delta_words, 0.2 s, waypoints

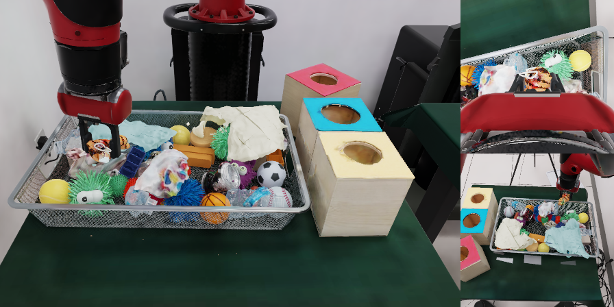R -197 354 468, -6 100 -5, -98 -5 21, 35. Camera 521, 2 61 79, 100 -4 0

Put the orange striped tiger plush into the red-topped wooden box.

R right 40 up 30 away 30 tipnear 3 cw 6 tipleft 5 close 5
